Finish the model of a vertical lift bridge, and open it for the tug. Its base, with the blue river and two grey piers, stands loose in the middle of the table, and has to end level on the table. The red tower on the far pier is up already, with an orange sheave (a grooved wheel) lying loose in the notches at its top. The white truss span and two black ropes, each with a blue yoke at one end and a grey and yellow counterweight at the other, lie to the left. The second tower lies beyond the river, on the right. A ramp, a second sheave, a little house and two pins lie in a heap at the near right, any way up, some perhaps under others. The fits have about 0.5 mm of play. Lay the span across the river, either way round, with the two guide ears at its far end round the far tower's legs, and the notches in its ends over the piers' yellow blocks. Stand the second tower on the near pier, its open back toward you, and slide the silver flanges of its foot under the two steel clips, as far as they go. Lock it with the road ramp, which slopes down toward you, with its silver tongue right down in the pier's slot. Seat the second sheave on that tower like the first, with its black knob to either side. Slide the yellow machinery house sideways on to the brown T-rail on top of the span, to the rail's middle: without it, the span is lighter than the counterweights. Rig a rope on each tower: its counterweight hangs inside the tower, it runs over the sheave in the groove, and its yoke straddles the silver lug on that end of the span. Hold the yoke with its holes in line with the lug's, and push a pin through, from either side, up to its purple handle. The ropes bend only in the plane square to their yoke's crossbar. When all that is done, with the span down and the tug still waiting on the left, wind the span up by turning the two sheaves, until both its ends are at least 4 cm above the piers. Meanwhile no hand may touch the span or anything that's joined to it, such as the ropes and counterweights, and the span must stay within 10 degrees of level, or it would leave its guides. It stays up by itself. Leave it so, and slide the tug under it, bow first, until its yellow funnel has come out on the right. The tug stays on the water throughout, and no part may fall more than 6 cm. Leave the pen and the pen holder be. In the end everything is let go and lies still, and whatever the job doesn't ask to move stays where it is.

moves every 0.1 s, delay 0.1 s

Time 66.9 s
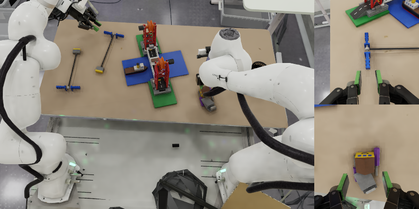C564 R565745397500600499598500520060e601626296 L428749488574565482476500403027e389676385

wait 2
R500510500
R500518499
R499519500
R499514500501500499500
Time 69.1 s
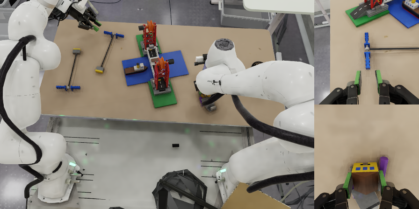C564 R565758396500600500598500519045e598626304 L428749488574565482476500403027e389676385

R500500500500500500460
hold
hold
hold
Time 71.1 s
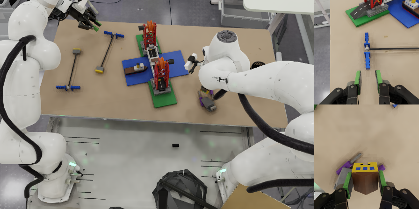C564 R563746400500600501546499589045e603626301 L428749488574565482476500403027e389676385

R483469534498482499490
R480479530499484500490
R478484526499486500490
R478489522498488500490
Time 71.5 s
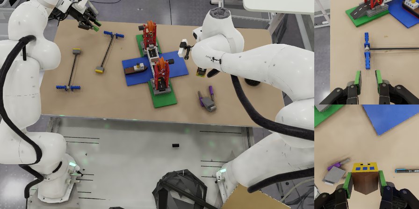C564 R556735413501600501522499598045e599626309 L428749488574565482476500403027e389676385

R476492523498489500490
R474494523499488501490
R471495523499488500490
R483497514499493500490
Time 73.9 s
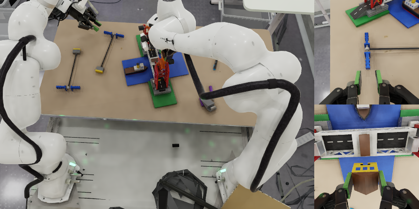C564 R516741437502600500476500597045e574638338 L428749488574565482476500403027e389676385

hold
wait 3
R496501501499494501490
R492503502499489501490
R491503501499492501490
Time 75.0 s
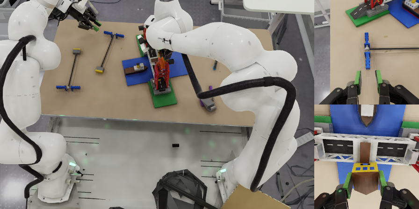C564 R513743437501600500466501594045e572640339 L428749488574565482476500403027e389676385

R498500498500501501490
R499500498
R500500497
R499500497500503500490
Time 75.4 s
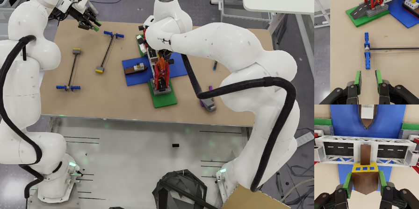C564 R512743437501600500467501594045e572640339 L428749488574565482476500403027e389676385

R497500497500505500490
R496500497500506500490
R496500498500506500490
R497500498500504500490
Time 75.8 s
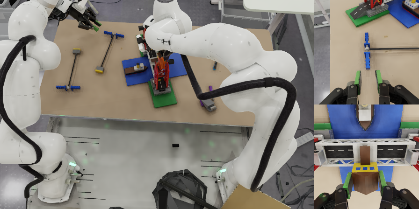C564 R511743436501600500474500597045e572639339 L428749488574565482476500403027e389676385

R498501499
hold
hold
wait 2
R493500498
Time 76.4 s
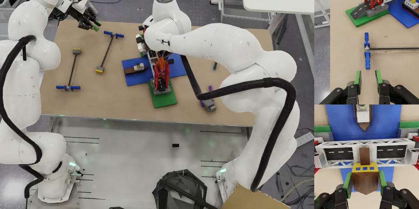C564 R511743436501600500476500597045e572640339 L428749488574565482476500403027e389676385

R489500497
R490500498
R493500498
R494500499
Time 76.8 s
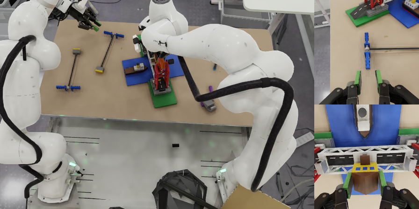C564 R507743435500600500476500597045e570640339 L428749488574565482476500403027e389676385

R492500498
R494500499
R495500499
R494500499
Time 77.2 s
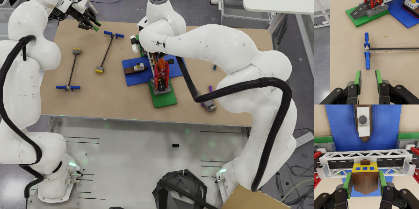C564 R505743434500600500476500597045e570641339 L428749488574565482476500403027e389676385

R493500499
R496500499
hold
hold
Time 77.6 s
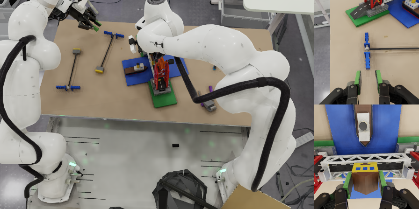C564 R503743434500600500476500597045e569641340 L428749488574565482476500403027e389676385

hold
R501500500500500500514
R501500500500500500512
R501500500500500500512
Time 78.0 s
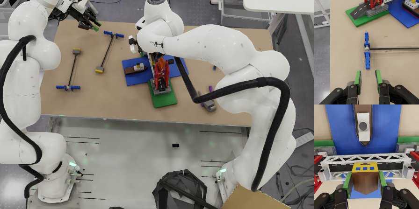C564 R503743434500600500476500597048e569641340 L428749488574565482476500403027e389676385

R500500500500500500505
hold
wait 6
R500488500
R500475500
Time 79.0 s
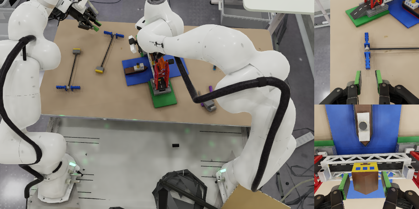C564 R503742434500600500476500597057e569641339 L428749488574565482476500403027e389676385

R502460499500501499500
R504455498
R514461495498509497473
R523468492497515496473
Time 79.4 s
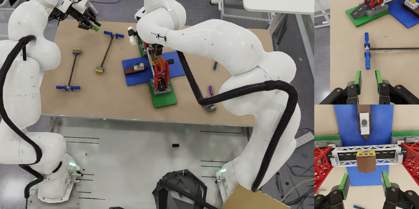C564 R504727433501600500480501598055e572638337 L428749488574565482476500403027e389676385

R528474490497517494477
R525475489497517495487
R525475489496517495500
R526476490497517495500
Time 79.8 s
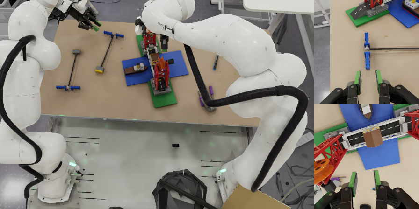C564 R515716429508599494505506600030e575636333 L428749488574565482476500403027e389676385

R527480490497517495500
R526483489497517495500
R526493489496517495500
R526500490496517495500
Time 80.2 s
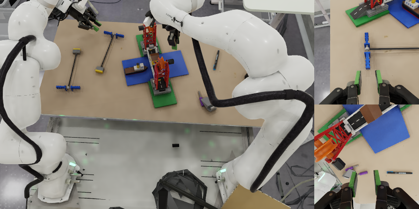C564 R526708425513598486531509595030e579634331 L428749488574565482476500403027e389676385

R525507490497517495500
R526508489497517495500
R526508488497517495500
R526509489497517496500
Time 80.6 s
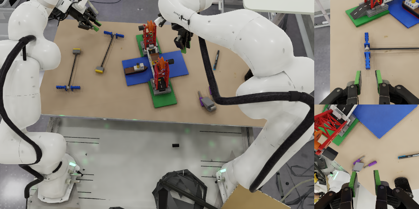C564 R537710421516596478555510583030e581633330 L428749488574565482476500403027e389676385

R526512490497517496500
R525514488497517496500
R522521489497515496500
R519526490497514497500
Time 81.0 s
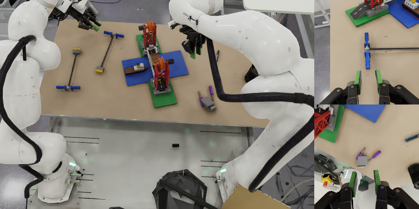C564 R549715416517594470574508566030e584632329 L428749488574565482476500403027e389676385

R515524494498511498500
R514524495498510498500
R514526494498511498500
R515529493498511498500
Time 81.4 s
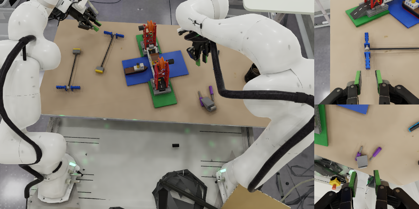C564 R556725413516592464585506552030e586631329 L428749488574565482476500403027e389676385

R517530494498512498500
R515527493498512497500
R514526494498511498500
R507516498499506499500
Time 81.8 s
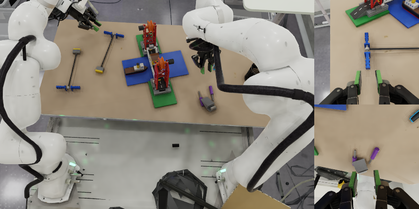C564 R563737410513590458593503537030e586632331 L428749488574565482476500403027e389676385

R505512498500505499500
R506512498500505499500
R508515497499505499500
R506512499499505500500
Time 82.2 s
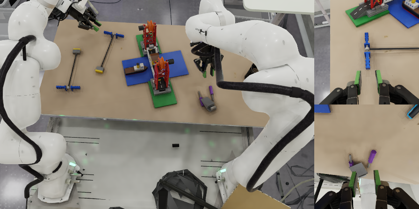C564 R567742409512589457596501529030e586632332 L428749488574565482476500403027e389676385

R503508499499504500500
R502507499500503500500
R503507499500503500500
R502507499
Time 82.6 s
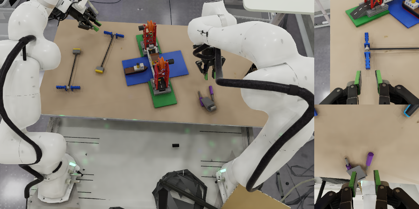C564 R569746408511589455597501524030e586633333 L428749488574565482476500403027e389676385

R503507499499503500500
R502506500
R500503501
R499501501
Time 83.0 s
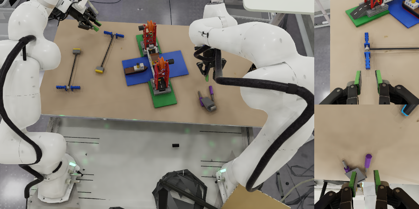C564 R570748407510588454598500521030e586633334 L428749488574565482476500403027e389676385

hold
hold
hold
hold
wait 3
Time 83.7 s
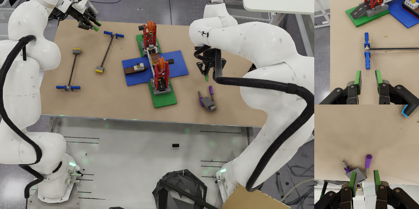C564 R570748407510588454598500521030e586633334 L428749488574565482476500403027e389676385

hold
R505509497498507499500 L508507499
R509516494497512499500 L514512497
R509516495497510500500 L514513498
R503511496499504500500 L510508498
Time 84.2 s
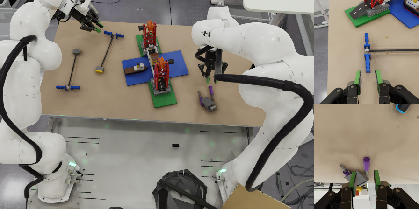C564 R573752406505587451599500511030e586634335 L431752487574565481476499403027e390676385

R498508494 L506505498
R499510493 L508506498
R501509495 L508506498
R501506496 L506504499
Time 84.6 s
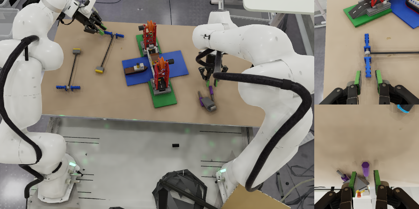C564 R573756403505587450600500509030e585634336 L435755487574565481476499403027e392676385

R500505497 L503503499
R500506497 L504503499
R499506497 L505503499
R499506496 L505504499
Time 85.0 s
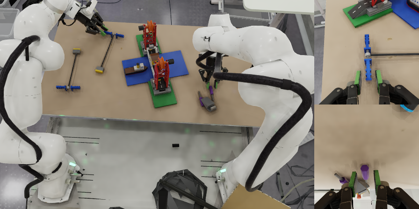C564 R573759402505587450600500509030e585634336 L436756486574565481476499403027e392676385

R499503498 L502502499
hold
R500499500500501500470 L500500500500500500473
R500500500500501500470 L500499500500500500473
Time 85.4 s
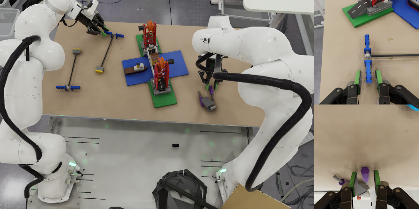C564 R573760401505587450600500509028e585634336 L437757486574565481476499403026e393676385

R500500500500500500474 L500499500500500500476
R500500500500500500484 L500500499500500500486
R500500500500500500486 L500500499500500500488
R500500500500500500486 L500500499500500500488
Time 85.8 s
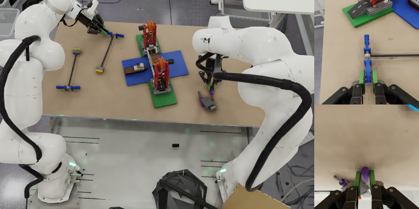C564 R573760401504587450600500509014e585634336 L437757486574565481476499403012e393676385

R500500500500500500486 L500500500500500500488
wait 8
R498484502500502500490 L500492499
R497468504 L500483497
R488468514500509501490 L499476494
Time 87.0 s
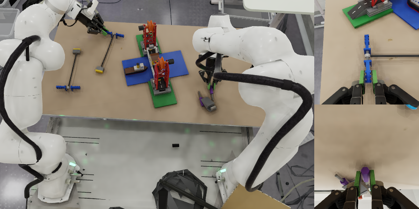C564 R572757402504587450600500507014e585634336 L437756486574564482476500403012e393675385

R481483522499516500490 L497477491
R485501517499512500490 L498489493
R485502517499510500490 L497485490
R480495520500515500490 L496477486
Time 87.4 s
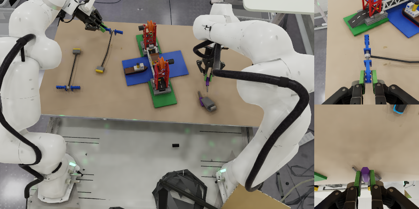C564 R567751409495587450600500490014e585635338 L437748484574564482476500403012e393668381

R484495518500511501490 L496477486
R487500516499509500490 L495477485
R484500516500512500490 L496479485
R483496520500512501490 L496473483
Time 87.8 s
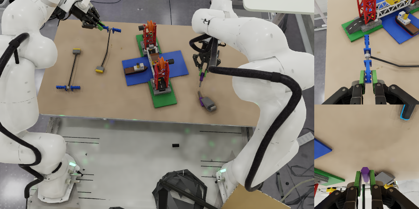C564 R560749416487587452596500473014e583637341 L435738479574564482476500403012e392660376

R485497518499512501490 L494471480
R484498518499513500490 L494476477
R483498519500512500490 L494477477
R482498520500512500490 L494475475
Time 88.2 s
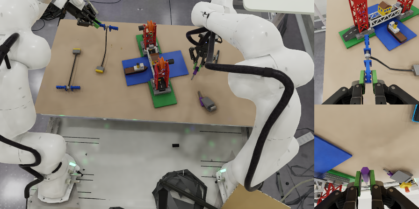C564 R553748423478587455590500456014e581640345 L433727471574564482476500403012e392651369

R482498520500513500490 L493476473
R484498519500512501490 L493479474
R484497519500512501490 L493480473
R483498520500513500490 L493481471
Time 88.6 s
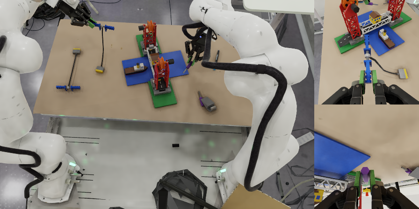C564 R546747431470587460580500440014e579642348 L431717461574564482476500403012e391642358

R483499520500512500490 L493483472
R482498520500512500490 L493482471
R482498521500513500490 L493483471
R484498519500512500490 L493485473
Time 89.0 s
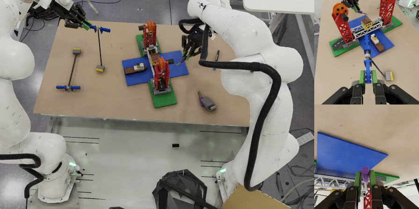C564 R540746439463587466567500426014e578645350 L428709450574564482476500403012e390636348

R481498520500513500490 L493481474
R478498524500516500490 L494479475
R483498518501511500490 L496483482
R483499518501511500490 L496482484
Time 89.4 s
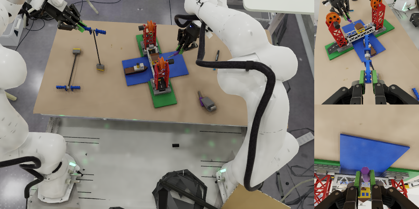C564 R532745447457587474551500414014e576647352 L426701440574564482476500403012e390631338

R480497523500516500490 L496480484
R484498518500511501490 L497483486
R484500517500510500490 L501482495501497501490
R482498524500516500490 L506484504500495501490
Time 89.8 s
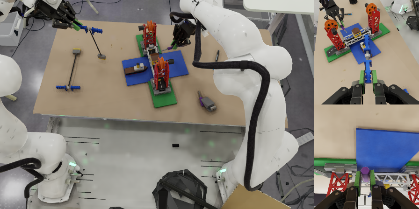C564 R526745455454587482536500407014e573649354 L425693435574564483477500403012e389629331

R484496519501511500490 L506486504500497500490
R492500505 L509485508500497500490
R502501500 L513487517499494500490
R502499501 L521485525500492501490
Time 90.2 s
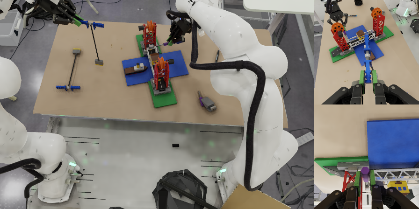C564 R521744460452587488524500403014e572650355 L428688438575564487483500401012e390629330

L523487526500493501490
L517493520500495500490
L517496521500495500490
L520496523500493500490
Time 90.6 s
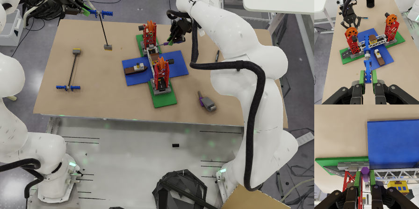C564 R521744460452587488524500403014e572650355 L435684448576565494492500400012e391629333

L526496526500492500490
L527499525500493500490
L525500525500493500490
L526500526500493500490
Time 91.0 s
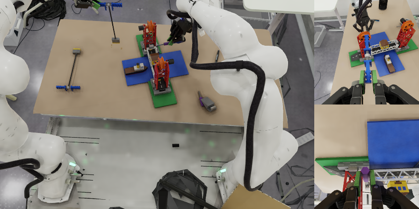C564 R521744460452587488524500403014e572650355 L445683458576564502502500400012e393631336

L517499516500496501490
L517499515500496501490
L521499517500495500490
L532500523500494500490
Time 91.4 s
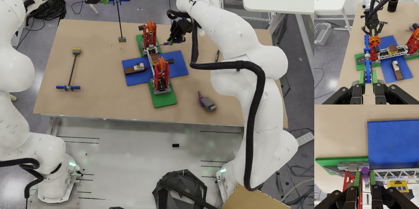C564 R521744460452587488524500403014e572650355 L453683465576565508510500400012e395632340

L522501515500497500490
L518498511500497500490
L523497509500496500490
L535499512500495501490
